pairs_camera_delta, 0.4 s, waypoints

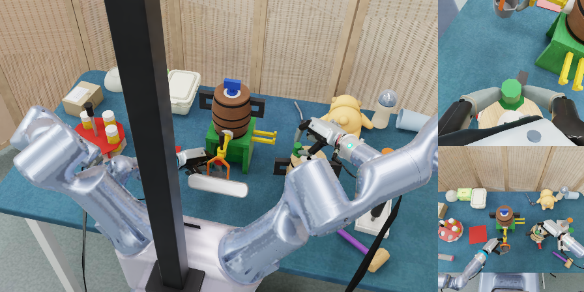R 214 5 1168, -62 55 56, -17 -79 59, 19, tips 3 77 130, 5 121 137, -7 87 84, -25 86 81, -44 91 80. L -9 90 1204, 75 65 12, 32 -52 79, 55, tips -1 57 138, 0 133 146, 11 83 87, 29 84 82, 48 90 80. Camera 1050, 0 -69 -72

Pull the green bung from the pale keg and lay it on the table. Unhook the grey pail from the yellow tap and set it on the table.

R: position x=-52 y=+24 z=-13 rotation rx=+13.4 ry=+5.9 rz=-20.2 grip=-10 thumb thumb_x=+0 thumb_y=+0 thumb_z=+0 | L: position x=-4 y=+83 z=-16 rotation rx=+5.5 ry=+17.0 rz=+12.8 grip=-16
